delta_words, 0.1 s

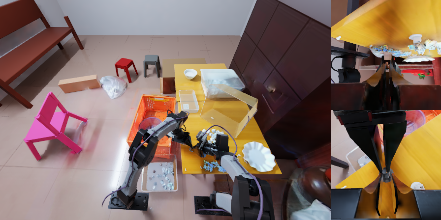R 166 800 330, -75 46 48, 57 9 81, 16. L 142 790 342, 41 87 -26, 54 0 84, 6. Camera 1371, -1 78 63, 100 1 0

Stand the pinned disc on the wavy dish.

R right 1 away 1 tipaway 0 close 16 L down 5 away 2 tipaway 0 close 6
